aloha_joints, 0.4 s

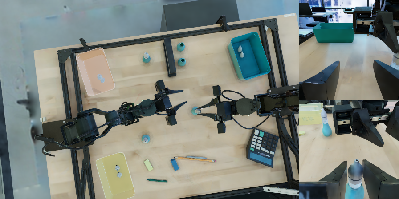R joints 0 92 20 51 1 0, 13 -75 96, 5 92 -38, 100 -5 0, 18. L joints 11 118 36 73 1 2, 79 -9 94, 16 -97 -16, -99 -16 -2, 42. Camera 34 131 1009, 6 -1 -100, -15 -99 0
[0.191, 2.056, 0.625, 1.276, 0.010, 0.030, 0.52, 0.002, 1.610, 0.346, 0.891, 0.022, -0.002, 0.23]

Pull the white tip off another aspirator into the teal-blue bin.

[0.056, 2.278, 0.705, 1.474, 0.008, 0.031, 0.53, 0.002, 1.610, 0.346, 0.891, 0.022, -0.002, 0.06]
